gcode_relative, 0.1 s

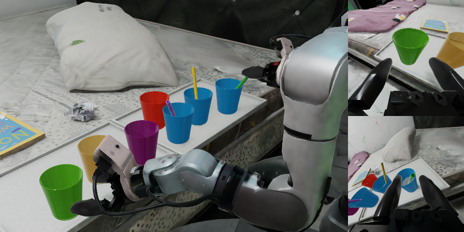R 325 -225 132, 96 -6 -27, -17 -89 -41, 34. L 302 308 69, 79 45 -41, 50 -87 0, 78. Camera -181 583 513, 61 -63 -48, -71 -70 0

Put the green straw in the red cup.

T1 G91 G1 X1.9 Y-0.7 Z-0.9 A-0.1 B0.0 C-0.2 S25.9
